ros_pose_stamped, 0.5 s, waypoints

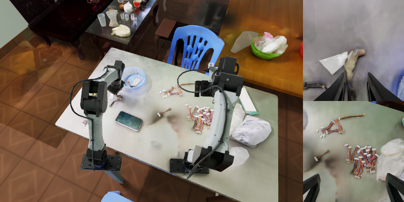R 273 -275 311, 49 -1 -87, -1 -100 1, 97. L 437 219 33, 15 20 -97, 87 -49 3, 32. Camera -187 -35 956, 52 2 -85, 5 -100 1
right_pose: {position: {x: 0.2732, y: -0.2752, z: 0.3114}, orientation: {x: 0.968, y: -0.003, z: 0.253, w: 0.005}}
right_gripper: {position: 0.0970}
left_pose: {position: {x: 0.4373, y: 0.2190, z: 0.0328}, orientation: {x: -0.854, y: -0.504, z: -0.118, w: 0.050}}
left_gripper: {position: 0.0325}

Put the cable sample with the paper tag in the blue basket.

right_gripper: {position: 0.0981}
left_pose: {position: {x: 0.4268, y: 0.2197, z: 0.0110}, orientation: {x: -0.859, y: -0.498, z: -0.096, w: 0.068}}
left_gripper: {position: 0.0270}
